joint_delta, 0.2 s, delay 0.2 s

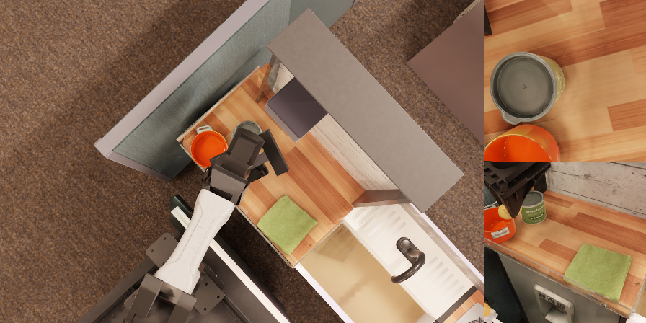R joints 21 80 52 -46 2 37, 230 111 94, 28 8 -96, -26 -95 -15, 29. Camera 217 50 1449, 4 4 -100, 74 -68 0

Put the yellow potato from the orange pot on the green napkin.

R372463513452530416471
